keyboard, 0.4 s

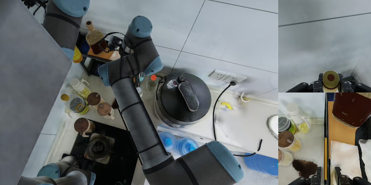R -95 700 396, -33 94 9, 27 0 96, 30. L -327 461 413, -59 71 38, 54 0 84, 30. Camera 1020, 0 95 31, 100 0 0

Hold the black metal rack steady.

R> f1 x30 L> d7 w22 x30
